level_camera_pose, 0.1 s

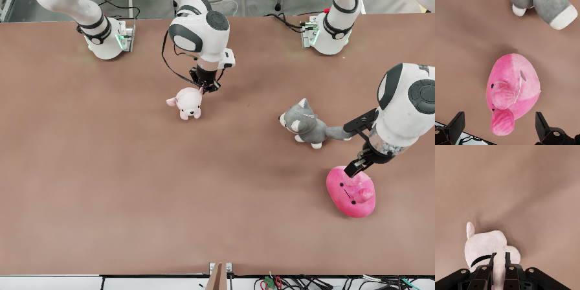R -86 916 566, -19 98 -4, 81 13 -56, 14. L 421 784 202, 10 98 -14, 88 -2 48, 89. Camera 1041, -3 94 34, 100 3 0
R479729391481598496581513444014 L605696300510598486588498548089

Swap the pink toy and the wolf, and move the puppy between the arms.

R478729392481598496581514444000 L605699299510598482590499544089
